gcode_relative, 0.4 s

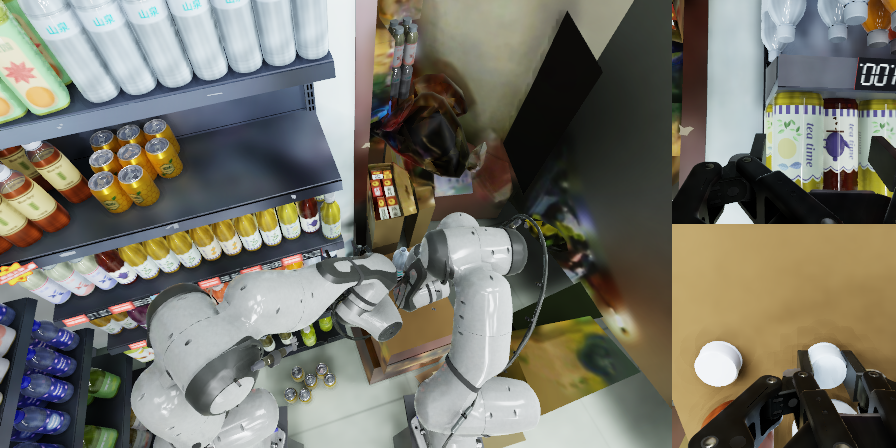R 471 -280 -613, 8 1 -100, -12 99 0, 30. L 472 -22 -250, 89 28 -35, -30 95 1, 82. Camera -86 8 740, 55 -2 -84, -8 -100 -3

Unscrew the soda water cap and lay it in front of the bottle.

T1 G91 G1 X0.2 Y0.3 Z0.3 A0.0 B0.0 C0.0 S0.0
T2 G91 G1 X1.4 Y0.4 Z13.1 A0.2 B-0.2 C1.8 S82.9
